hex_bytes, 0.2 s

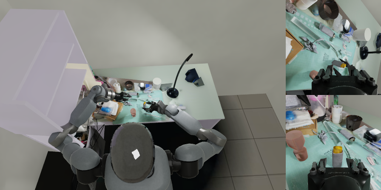R -12 1300 651, -68 58 46, 56 0 83, 56. L -132 1165 649, 61 74 28, 69 -67 27, 41. Camera 1335, -2 86 50, 100 2 0

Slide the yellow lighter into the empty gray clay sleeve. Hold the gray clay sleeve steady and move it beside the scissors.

8057FB8027FF8087F86E0800800800800800800955
